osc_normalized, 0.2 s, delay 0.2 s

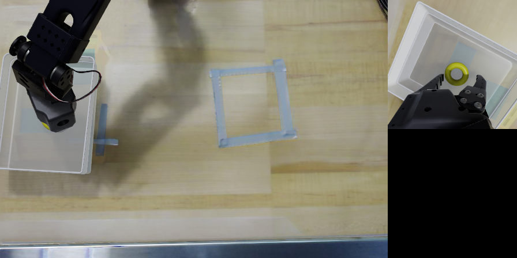R 212 -145 25, 20 -15 -97, -89 -44 -12, 48. Camera 351 47 702, -18 -2 -98, -2 100 -1

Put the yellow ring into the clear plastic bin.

[-0.059, 0.041, 0.150, -0.085, -0.139, 0.001, 0.15]
